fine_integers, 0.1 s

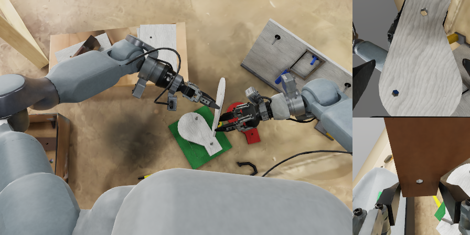R 281 -67 259, -32 90 -30, 70 2 -71, 48. L 332 -56 292, -34 -92 -19, 41 4 -91, 101. Camera 103 41 1190, 20 2 -98, 11 -99 0
28073,-6673,25940,-16127,-9640,-2655,4774,33229,-5621,29165,8600,22557,-19884,10082

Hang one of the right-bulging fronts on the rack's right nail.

28658,-8403,25422,-16889,-8936,-3190,432,34049,-3334,29624,8376,22604,-19961,10140
